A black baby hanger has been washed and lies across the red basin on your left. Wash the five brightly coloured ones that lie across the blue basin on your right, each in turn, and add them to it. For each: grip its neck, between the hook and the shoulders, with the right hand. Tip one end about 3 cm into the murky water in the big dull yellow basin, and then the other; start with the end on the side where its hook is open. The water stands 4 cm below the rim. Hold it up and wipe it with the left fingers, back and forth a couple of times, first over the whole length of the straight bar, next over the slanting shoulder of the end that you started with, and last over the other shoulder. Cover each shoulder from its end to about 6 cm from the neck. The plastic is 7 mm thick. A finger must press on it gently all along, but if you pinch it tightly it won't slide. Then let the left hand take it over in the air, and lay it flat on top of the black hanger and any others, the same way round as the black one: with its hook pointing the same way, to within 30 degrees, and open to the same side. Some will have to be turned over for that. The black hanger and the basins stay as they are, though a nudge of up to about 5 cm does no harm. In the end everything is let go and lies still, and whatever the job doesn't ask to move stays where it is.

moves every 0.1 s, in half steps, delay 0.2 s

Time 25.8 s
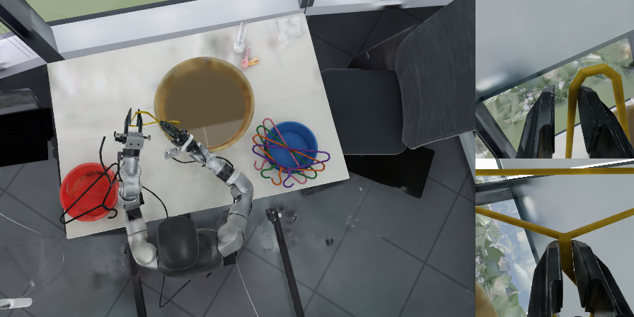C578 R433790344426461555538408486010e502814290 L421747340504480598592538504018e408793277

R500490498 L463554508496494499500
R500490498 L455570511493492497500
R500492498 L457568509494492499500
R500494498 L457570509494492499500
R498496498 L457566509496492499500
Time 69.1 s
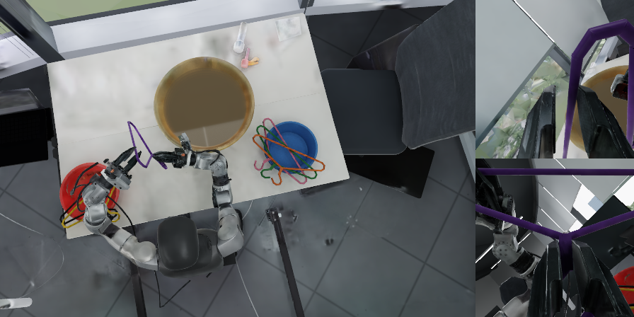C578 R429787312410456497464569562010e485827283 L425751311565496576556570456017e384793257

L460550555493482505500
L462548553493484505500
L460548553493482507500
L460548555493482507500
L460548553495484507500
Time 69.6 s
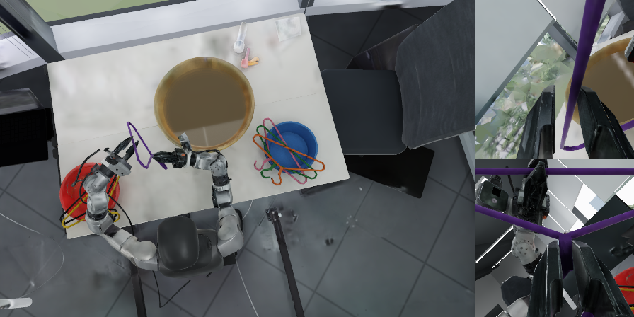C578 R429787311410456496463569562010e485827283 L418764322557506582556570456017e384797257

L458548553495484507500
L458548553495484507500
L461544549495484507500
L459544551493484507500
L459544551493484507500
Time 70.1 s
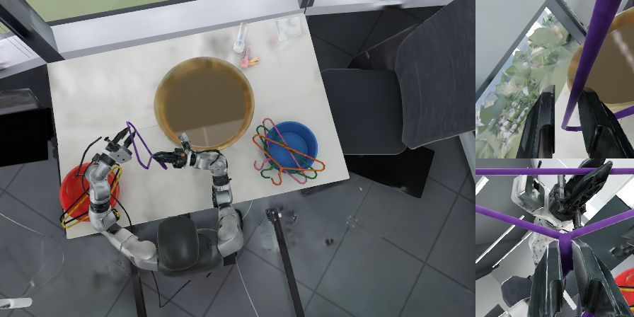C578 R429787311411455496463569562010e485827283 L412776334548514586557570456017e386800260

L461540551495484507500
L463538548495486507500
L463536548495486509500
L486498512503496504500
L504458475510504498500
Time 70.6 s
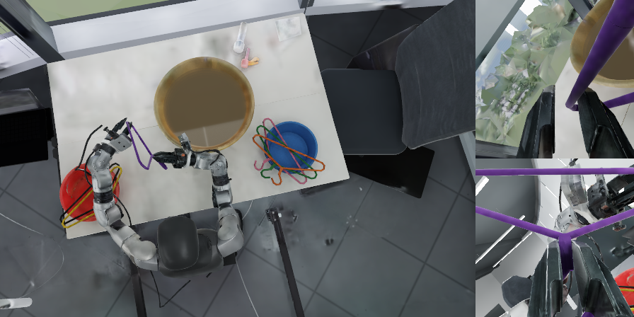C578 R429787311411455496463569562010e485827283 L404789346538524589558569457017e388801263

R501500496 L521422440515508492500
L542400422520516487500
R497504505 L559388412524522486500
R497506505 L561390409524524486500
R498506502 L558390408524522486500
